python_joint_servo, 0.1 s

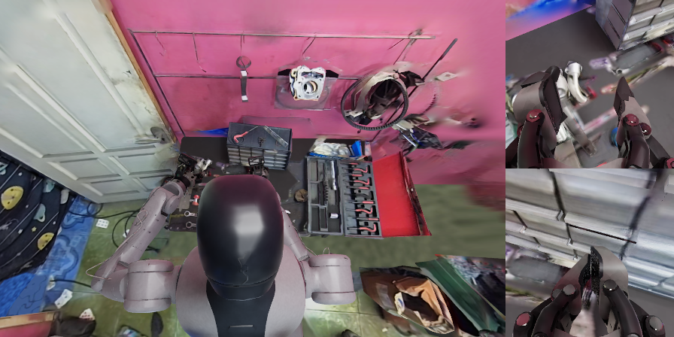R joints -78 -87 64 -90 -88 18 22, 536 -67 99, 93 14 -35, 15 -99 0, 0. L joints 78 -48 -67 -105 49 -5 -25, 496 193 145, 76 -46 -47, -51 -86 0, 50. Camera -20 -27 1283, 41 -2 -91, -3 -100 0
right.servo_j([-1.360, -1.525, 1.112, -1.572, -1.528, 0.306, 0.390])
right.gripper.move(0.000)
left.servo_j([1.359, -0.830, -1.165, -1.827, 0.861, -0.079, -0.443])
left.gripper.move(0.050)

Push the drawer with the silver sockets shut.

right.servo_j([-1.363, -1.525, 1.111, -1.574, -1.529, 0.307, 0.389])
